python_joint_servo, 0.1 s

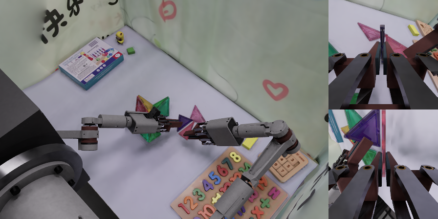R joints 125 -83 -90 -72 56 116 11, 419 -142 66, -23 69 -69, 2 -71 -71, 5. L joints -71 -104 154 -103 53 54 -58, 428 -82 62, 75 -41 -52, -24 -90 37, 4. Camera 55 -378 892, 39 37 -84, 68 -73 -1
right.servo_j([2.181, -1.441, -1.579, -1.262, 0.978, 2.030, 0.197])
right.gripper.move(0.005)
left.servo_j([-1.235, -1.816, 2.690, -1.803, 0.922, 0.935, -1.013])
left.gripper.move(0.004)

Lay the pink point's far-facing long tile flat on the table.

right.servo_j([2.148, -1.432, -1.543, -1.317, 0.941, 1.956, 0.277])
right.gripper.move(0.000)
left.servo_j([-1.290, -1.827, 2.655, -1.873, 0.675, 1.016, -0.959])
left.gripper.move(0.000)
